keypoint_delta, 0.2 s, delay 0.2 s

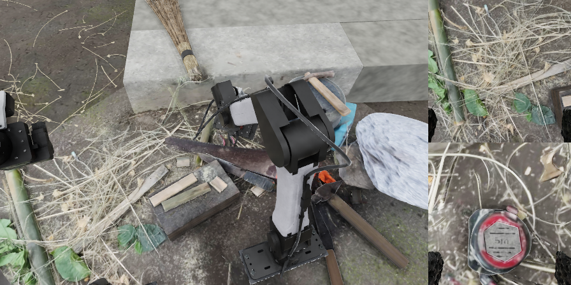R 75 729 564, 16 83 54, 94 5 -35, 85. L -352 439 268, -15 90 42, 94 0 33, 94. Camera 795, 0 83 56, 100 0 0

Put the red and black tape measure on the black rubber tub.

R501523513495502499504501497 L500500500
